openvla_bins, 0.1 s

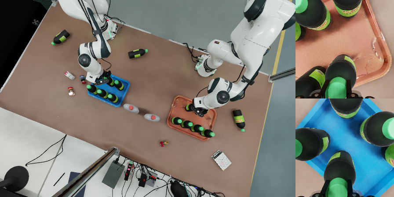R -341 -166 1045, 0 13 99, -94 34 -5, 29. L 377 65 1011, -5 20 98, -71 -69 11, 28. Camera 1193, 1 -17 -99

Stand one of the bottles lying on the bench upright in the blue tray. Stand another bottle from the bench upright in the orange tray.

128 128 128 128 127 128 1 128 128 128 127 128 128 1
